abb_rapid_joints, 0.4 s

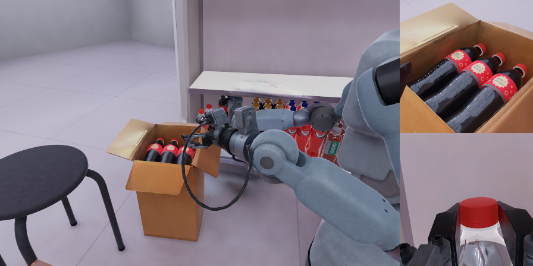R joints -29 91 12 43 3 19 53, 752 -305 238, 78 -62 10, -62 -78 0, 28. L joints 100 -63 -74 -134 -38 35 25, 422 340 396, 93 -24 -28, -25 -97 -1, 101. Camera 7 821 769, 55 -66 -51, -77 -64 0
T_ROB_R: MoveAbsJ [-29.3,91.0,12.4,43.4,3.3,18.9,52.5], vmax, fine, tool0;
T_ROB_R: g_MoveTo 28.5;
T_ROB_L: MoveAbsJ [99.7,-62.6,-73.5,-134.0,-38.4,35.0,24.9], vmax, fine, tool0;
T_ROB_L: g_MoveTo 101.4;

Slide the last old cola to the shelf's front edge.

T_ROB_R: MoveAbsJ [-30.0,90.6,12.3,47.1,3.3,16.1,52.6], vmax, fine, tool0;
T_ROB_R: g_MoveTo 0.0;
